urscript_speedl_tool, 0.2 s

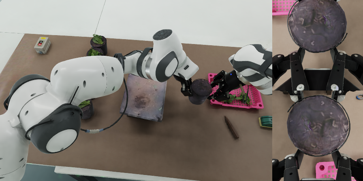R 330 753 480, -49 87 9, 18 0 98, 56. L 246 752 495, 46 88 -9, -18 -1 -98, 56. Camera 864, -1 84 55, 100 1 0

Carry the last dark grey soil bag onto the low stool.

speedl(in_tool([0.167, -0.016, -0.116, 0.00, 0.00, 0.00]), a=5) # right
rq_move(92) # right
speedl(in_tool([0.015, 0.014, -0.201, 0.00, -0.01, 0.01]), a=5) # left
rq_move(93) # left
